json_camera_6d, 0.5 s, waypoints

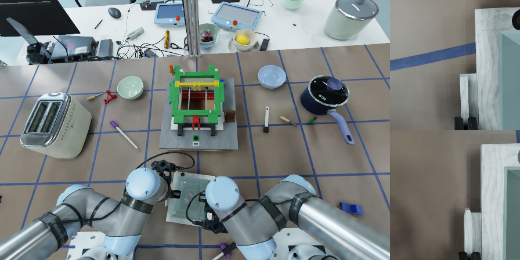R 81 275 700, 6 42 91, -99 -10 11, 6. L -111 254 723, 6 41 91, 99 11 -11, 6. Camera 795, -6 -41 -91
{"right": {"position": [0.081, 0.275, 0.700], "rotation": [-0.140, 0.901, -0.411, -0.989, -0.103, 0.111], "gripper": 0.006}, "left": {"position": [-0.111, 0.254, 0.723], "rotation": [0.146, -0.904, 0.402, 0.988, 0.110, -0.111], "gripper": 0.006}}

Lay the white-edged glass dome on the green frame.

{"right": {"position": [0.070, 0.175, 0.527], "rotation": [-0.138, 0.903, -0.407, -0.989, -0.102, 0.111], "gripper": 0.000}, "left": {"position": [-0.120, 0.154, 0.549], "rotation": [0.145, -0.904, 0.402, 0.988, 0.110, -0.110], "gripper": 0.000}}
